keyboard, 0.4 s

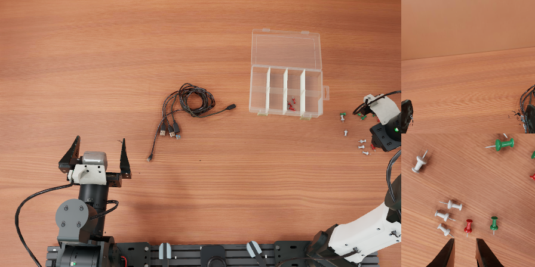R 445 834 237, 0 100 -1, 90 1 44, 18. L -224 708 199, 2 9 100, 99 13 -3, 93. Camera 881, -1 96 30, 100 1 0

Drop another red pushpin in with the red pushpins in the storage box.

R> f6
